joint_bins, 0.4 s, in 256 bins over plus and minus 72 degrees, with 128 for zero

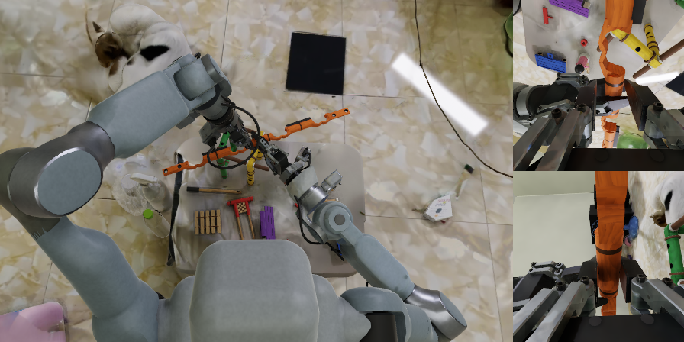R joints -62 48 3 132 125 6 15, 464 -7 300, 77 64 0, 0 0 -100, 20. L joints -85 -76 122 -96 68 -32 -45, 441 5 310, -4 -39 -92, 93 33 -18, 29. Camera -4 -2 1285, 35 -1 -94, -1 -100 0

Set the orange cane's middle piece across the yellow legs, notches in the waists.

123 117 136 125 140 114 119 21 123 130 129 131 133 125 118 76
